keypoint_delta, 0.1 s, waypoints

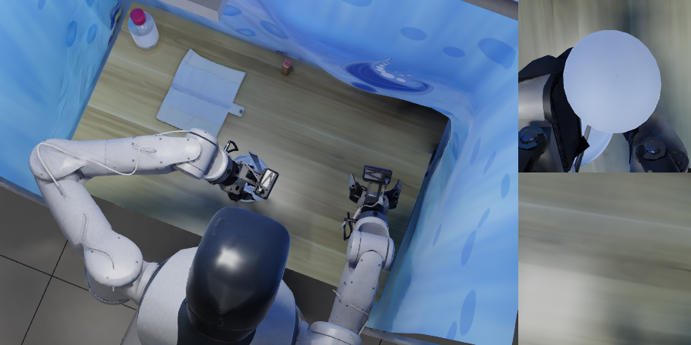R 301 1826 320, 16 57 81, 98 -1 -19, 121. L -8 1773 275, 56 79 -24, -42 3 -91, 15. Camera 2041, 0 98 18, 100 0 0

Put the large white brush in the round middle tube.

L486503523522487511507489484
